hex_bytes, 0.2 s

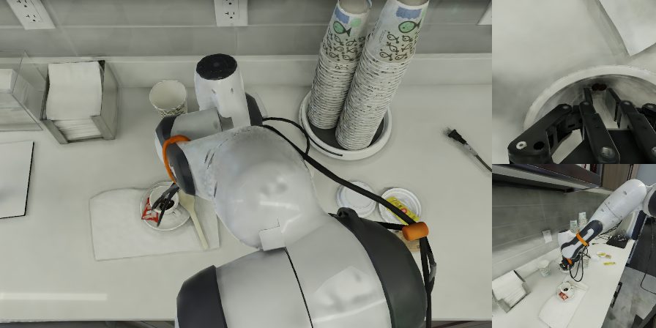R -51 878 448, 1 100 -2, -92 2 38, 24. Camera 893, -1 89 45, 100 1 0

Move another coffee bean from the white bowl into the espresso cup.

7FD806804800800800B9F
